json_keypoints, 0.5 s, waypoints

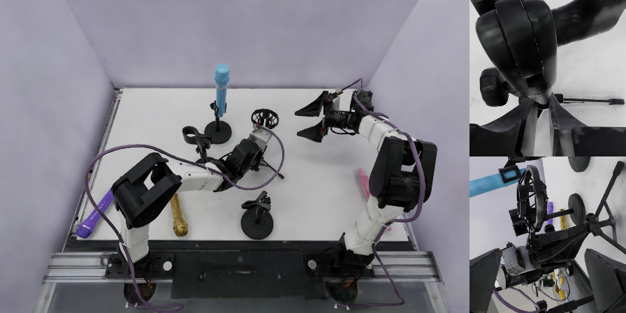R 421 -207 192, 39 88 -28, -15 -25 -96, 91. L 363 -70 89, 76 -48 -44, -54 -84 -1, 14. Camera -112 11 858, 52 0 -86, 0 -100 0
{"right": {"points": [374.6, -311.9, 226.3, 428.9, -192.9, 245.5, 412.7, -220.3, 138.9]}, "left": {"points": [271.7, -11.7, 141.5, 353.5, -83.9, 88.8, 371.7, -55.7, 89.1]}}

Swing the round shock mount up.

{"right": {"points": [374.5, -311.9, 226.2, 428.9, -192.8, 245.8, 412.5, -220.4, 138.4]}, "left": {"points": [271.2, -14.4, 138.3, 356.2, -82.7, 87.3, 367.2, -66.1, 87.4]}}
